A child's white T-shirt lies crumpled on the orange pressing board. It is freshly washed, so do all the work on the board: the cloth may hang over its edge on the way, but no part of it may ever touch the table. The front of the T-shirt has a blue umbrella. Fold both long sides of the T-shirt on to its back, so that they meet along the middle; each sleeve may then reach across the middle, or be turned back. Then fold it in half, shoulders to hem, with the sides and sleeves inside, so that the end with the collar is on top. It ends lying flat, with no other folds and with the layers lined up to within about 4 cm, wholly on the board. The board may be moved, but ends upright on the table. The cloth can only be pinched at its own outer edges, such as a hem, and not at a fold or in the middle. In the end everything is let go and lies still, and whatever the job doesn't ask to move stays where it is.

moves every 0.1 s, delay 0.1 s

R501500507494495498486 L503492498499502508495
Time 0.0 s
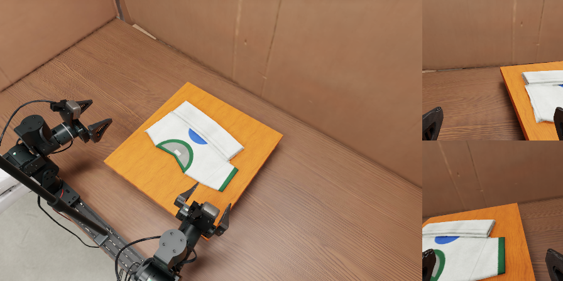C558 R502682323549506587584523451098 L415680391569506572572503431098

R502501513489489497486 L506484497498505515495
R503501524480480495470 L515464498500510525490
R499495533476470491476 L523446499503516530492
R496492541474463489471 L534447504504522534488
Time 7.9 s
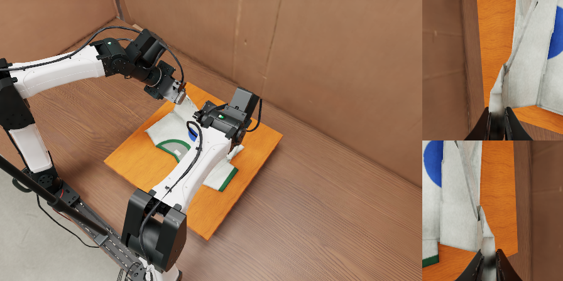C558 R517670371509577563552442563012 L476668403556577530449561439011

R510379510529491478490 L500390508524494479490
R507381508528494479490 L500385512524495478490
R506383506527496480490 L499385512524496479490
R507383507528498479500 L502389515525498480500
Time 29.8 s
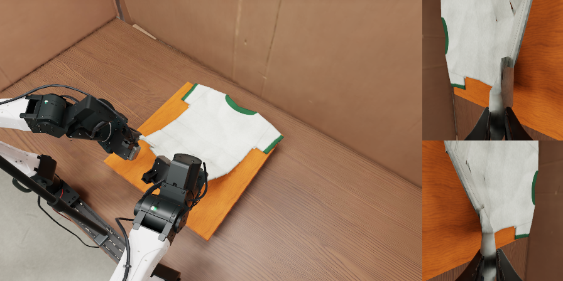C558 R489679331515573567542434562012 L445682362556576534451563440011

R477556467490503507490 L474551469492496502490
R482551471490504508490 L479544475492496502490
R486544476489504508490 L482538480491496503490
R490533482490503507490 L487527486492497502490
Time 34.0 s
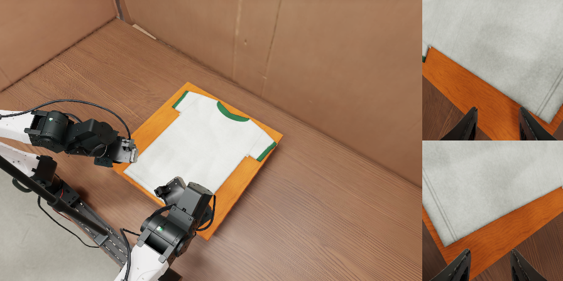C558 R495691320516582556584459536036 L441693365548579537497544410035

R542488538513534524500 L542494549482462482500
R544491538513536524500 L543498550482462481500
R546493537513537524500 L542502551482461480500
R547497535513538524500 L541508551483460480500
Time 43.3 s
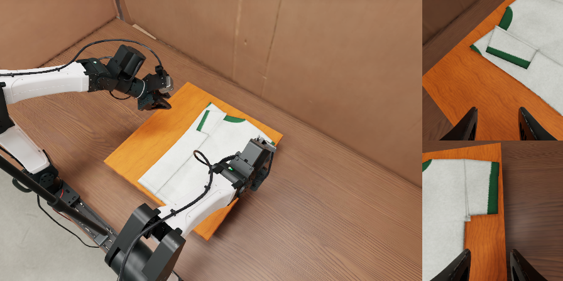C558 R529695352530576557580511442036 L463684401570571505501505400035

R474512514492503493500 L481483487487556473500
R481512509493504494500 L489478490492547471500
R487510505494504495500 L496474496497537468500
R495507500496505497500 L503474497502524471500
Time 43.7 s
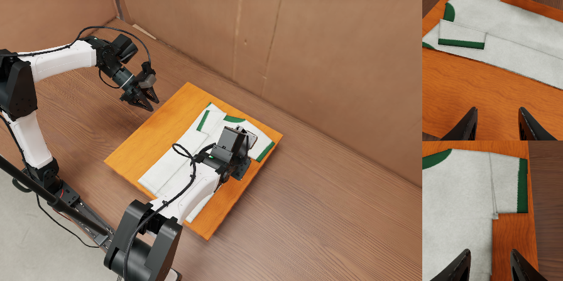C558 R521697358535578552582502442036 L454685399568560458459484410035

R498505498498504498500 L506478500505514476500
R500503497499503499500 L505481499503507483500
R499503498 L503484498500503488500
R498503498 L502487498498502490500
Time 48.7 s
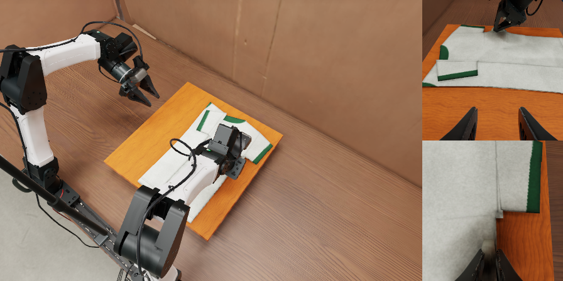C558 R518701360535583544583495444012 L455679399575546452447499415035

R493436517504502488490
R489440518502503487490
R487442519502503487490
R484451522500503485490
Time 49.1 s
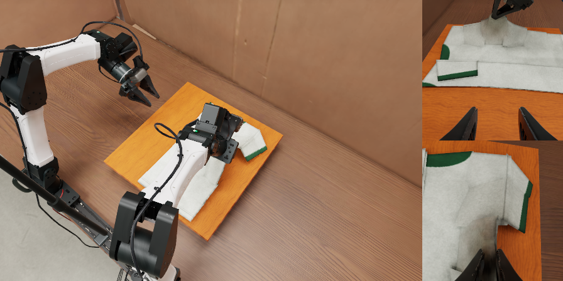C558 R512686364541581542584485448012 L455679399575546452447498415035

R482463524498504484490
R478476524496505483490
R478480524496505482490
R481489522497505481490
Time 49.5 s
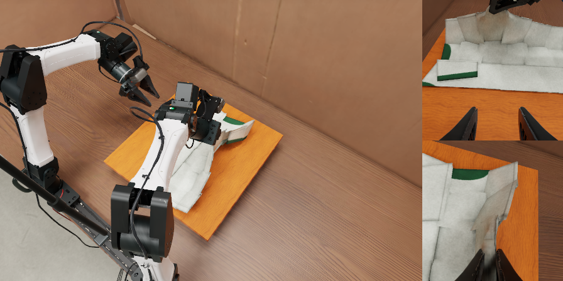C558 R502682372551579535582468452012 L455679399575546452447498415035

R484497521499505482490
R491509514500506484490
R495516510501505487490
R500513507502505490490
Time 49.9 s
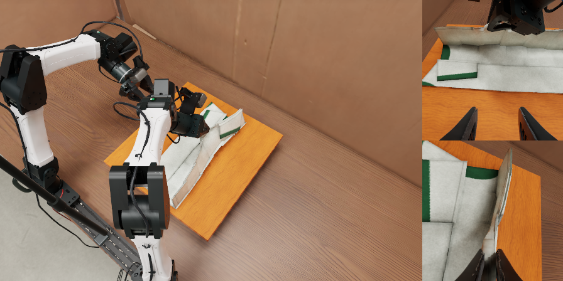C558 R496688378562572530576454454012 L455679399575546452447498415035

R501513502502504492490
R502506501502503494490
R502500500502503496490
R501495501503502497490
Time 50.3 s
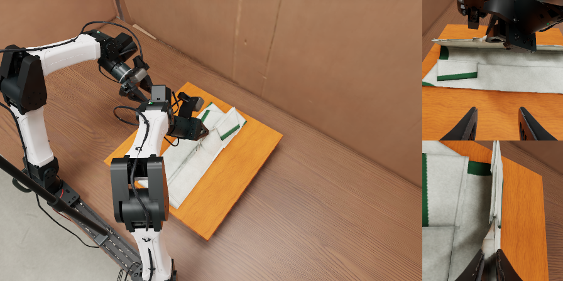C558 R496693378566570528573450454012 L455679399575546452447498415035

R501494501504502497490
R500494501503502497526
R500494500503502497526
R500494500503502498518
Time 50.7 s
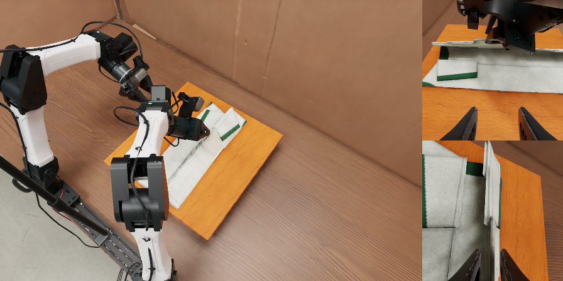C558 R496692378567569528572449453036 L455679399575546452447498415035

R500496500
R501497500
R500497500
R500498500
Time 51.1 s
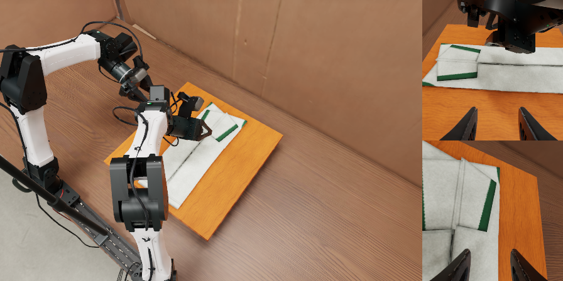C558 R497692378568567528571449451036 L455679399575546452447498415035

R500498500
hold
hold
R502498508501492504500
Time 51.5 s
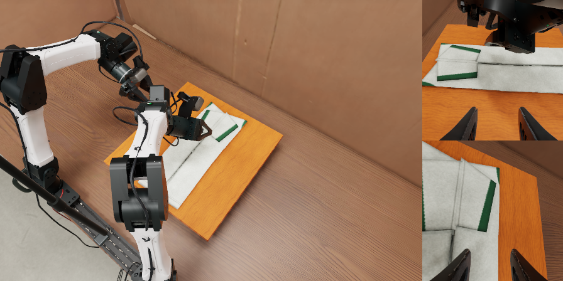C558 R497692378568567528571449451036 L455679399575546452447498415035

R505498515501485507500
R507498524500472512500
R513497531499463516500
R511498536498456519500
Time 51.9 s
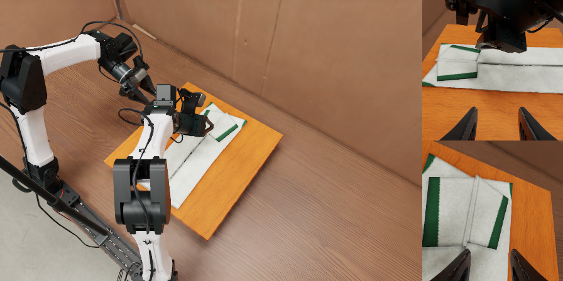C558 R500691387556570544582460460036 L455679399575546452447498415035

R505501540499450520500
R499500549503447522500
R496506554504446523500
R494516551504445523500
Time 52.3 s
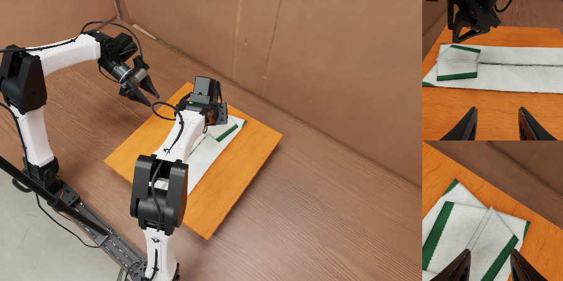C558 R509691399520578559597478497036 L455679399575546452447498415035

R493520548506445524500
R491513540508453520500
R490505532511461517500
R488495520511473511500
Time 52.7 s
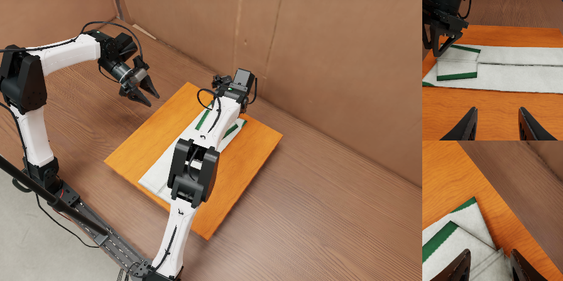C558 R511701411477580556593500537036 L455679399575546452447498415035

R489490513511482507500
R491490505508489505500
R495494503506493504500
R497499501503495504500
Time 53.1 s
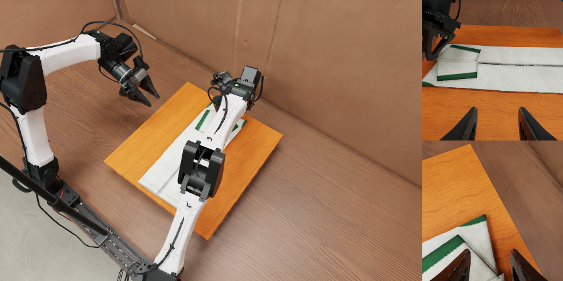C558 R508699414468575558588500548036 L455679399575546452447498415035

R498499500503496504500
R500500500502497503500
R500502500501498502500
R500503500
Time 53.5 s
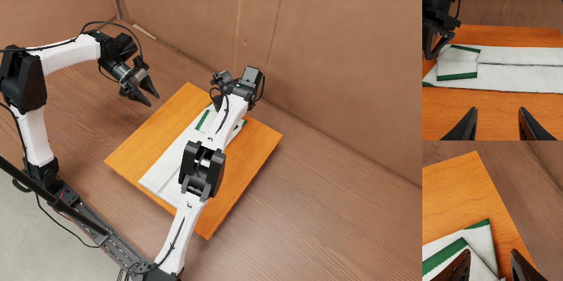C558 R508698414464572559586501551036 L455679399575546452447498415035

R500502500
hold
hold
hold
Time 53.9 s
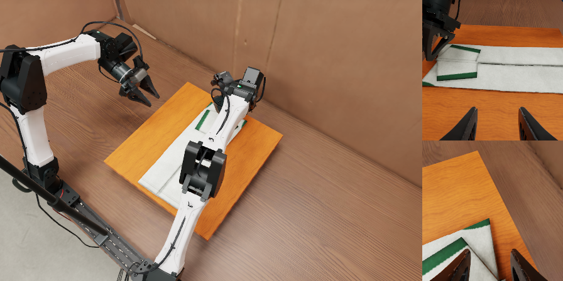C558 R508698414463572559586501552036 L455679399575546452447498415035

hold
R495514506500499500500
R489528513500497500500
R489532511499497500500
R490530506498497500500
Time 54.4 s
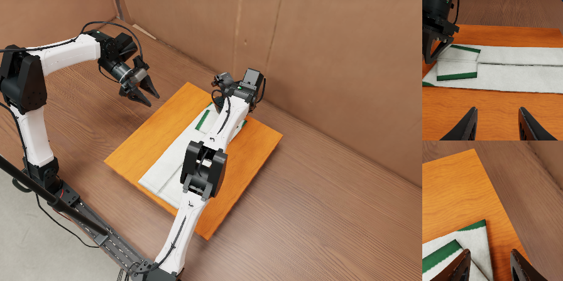C558 R508705416463572558585502552036 L455679399575546452447498415035

R490516504
R491509502
R491510500
R491509499
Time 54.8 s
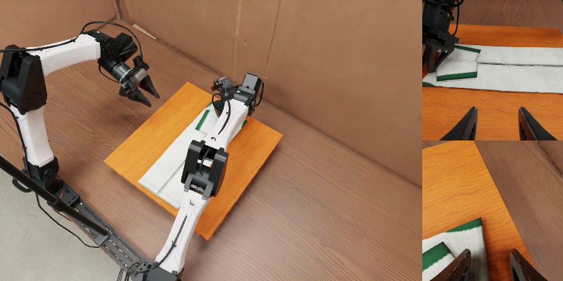C558 R508707417462571559585501553036 L455679399575546452447498415035

R492509499
R492509498
R493509498
R492509498
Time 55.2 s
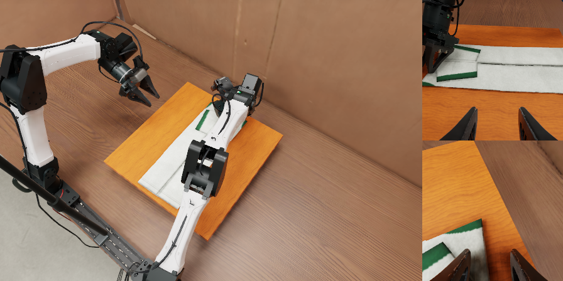C558 R508707418462571559585501553036 L455679399575546452447498415035

R493509498
R494508497
R498507497497501498500
R502507498498501498500
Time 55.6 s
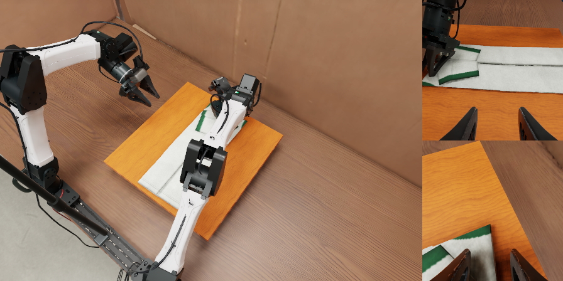C558 R505708418459570559583503555036 L455679399575546452447498415035

R504506498498502498464
R504506498498502498464
R505507498498502499488
R505504498498502499489
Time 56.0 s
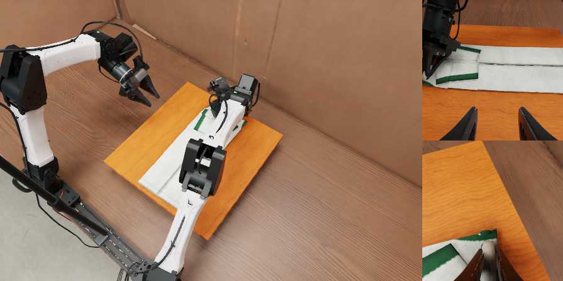C558 R504708418460570559583502555013 L455679399575546452447498415035

R504504498498502499489
R504504498498501499489
R504503499
R503503500
R502503501
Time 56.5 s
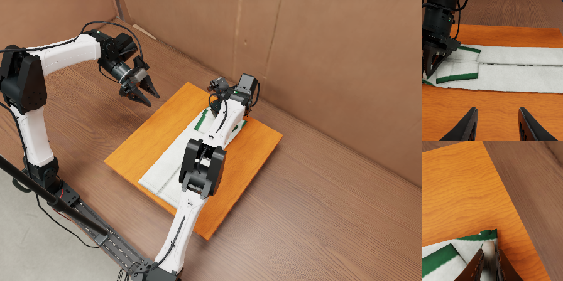C558 R505708417462572558584501554013 L455679399575546452447498415035

R500503501
R499503501
R499503501
R498502501
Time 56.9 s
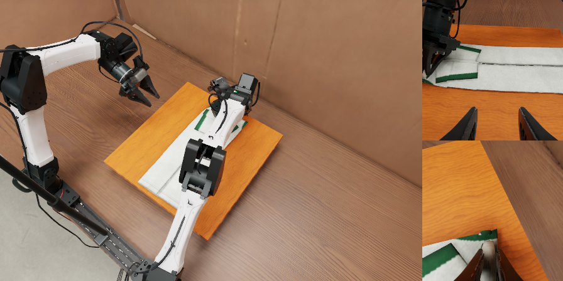C558 R506708418462572558584500554012 L455679399575546452447498415035

R498502500
R498503500
R498503499
R498502499
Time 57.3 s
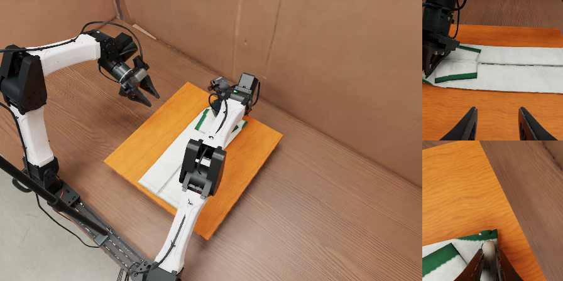C558 R505708418462572559584500554012 L455679399575546452447498415035

R498502499
R498502499
R498491498502499501490
R498481498503498501490
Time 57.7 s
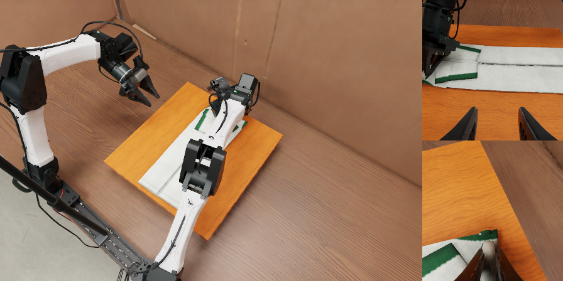C558 R505708418461571558584501555012 L455679399575546452447498415035

R495462496506495501490
R494442495510493500490
R494424498517491499490
R494406501522490500490
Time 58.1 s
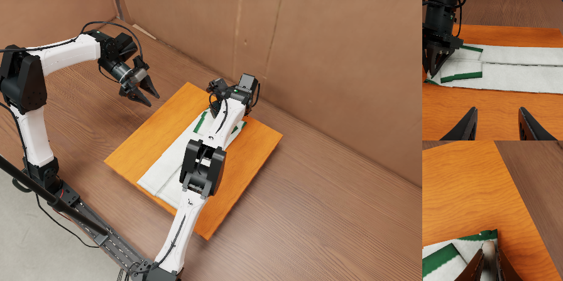C558 R503708414457573554581504559012 L455679399575546452447498415035

R491389500527488500490
R489375501532487499490
R486374496533487497490
R484371492535488495490
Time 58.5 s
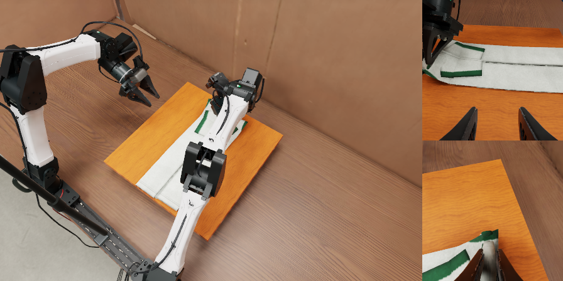C558 R502694414452566558575498566012 L455679399575546452447498415035

R484380489532490494490
R485396486527492495490
R488421489521494497490
R491439492516495498490
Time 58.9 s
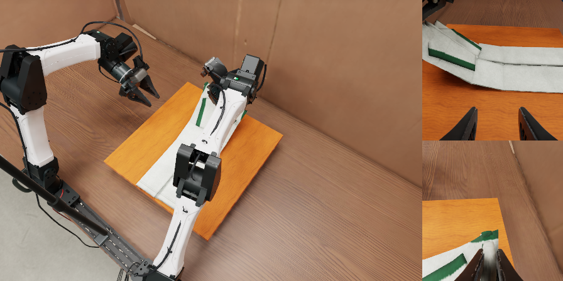C558 R500675412451557567571481568012 L455679399575546452447498415035

R493447493513496499490
R493446494513497499490
R493446494513497500490
R493446494513497500490
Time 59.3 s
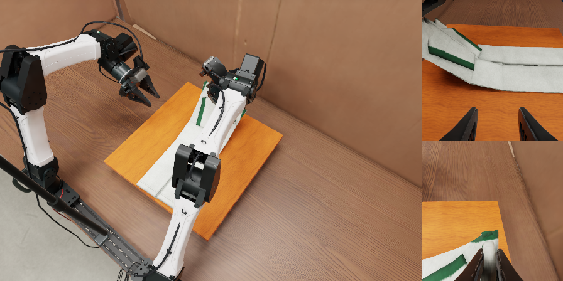C558 R499675412451556566570480569012 L455679399575546452447498415035

R494448494512497499490
R495455494510498499490
R496467496508499499490
R498481498505500499490
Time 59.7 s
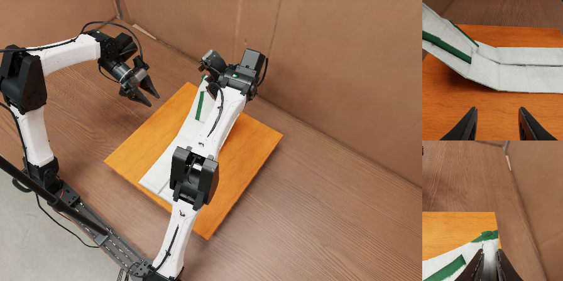C558 R498663411449550571568473568012 L455679399575546452447498415035

R500494499
R501507500
R502511501496501501490
R502511501497501501490
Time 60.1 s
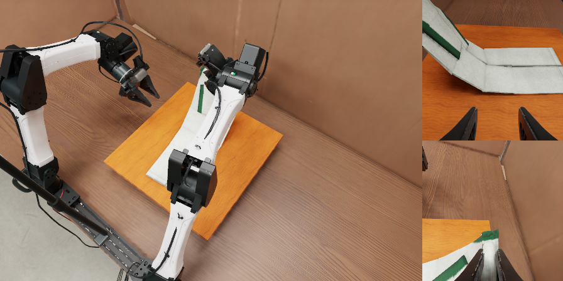C558 R498659410449548572568470567012 L455679399575546452447498415035

R502510502
R502509503
R502508502
R502507502
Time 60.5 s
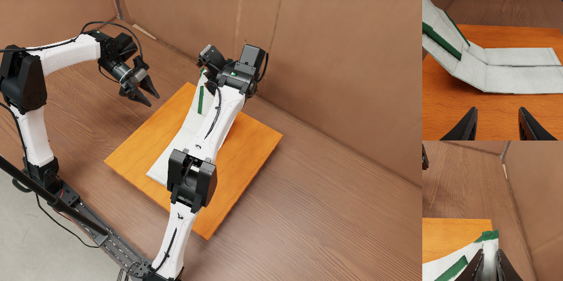C558 R498659410449548572568471567012 L455679399575546452447498415035

R502507502
R501507502
R501506501
R501505501
R500504501
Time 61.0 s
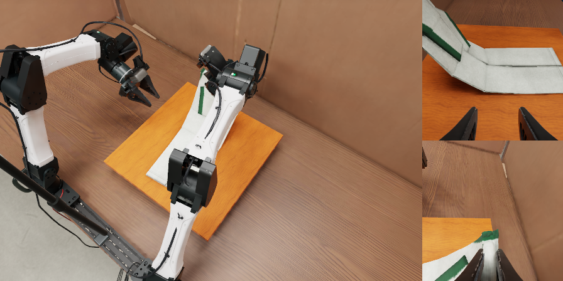C558 R498660411450548572568471567012 L455679399575546452447498415035

R500503501
hold
hold
hold
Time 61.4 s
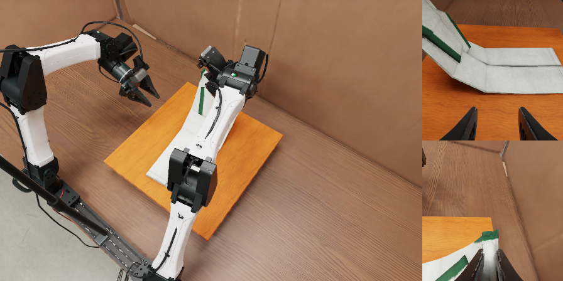C558 R498661411450549572568472567012 L455679399575546452447498415035

R492497490500498500490
R484494480501496499490
R469484462504493497490
R458463449511491494490
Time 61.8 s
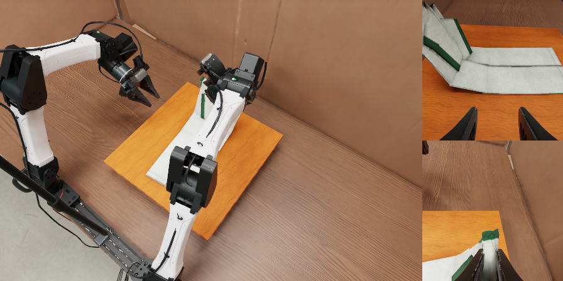C558 R496670406448552567569479569012 L455679399575546452447498415035

R451453441516489493490
R446457440517488494490
R446475439515489494490
R449489439514491494490
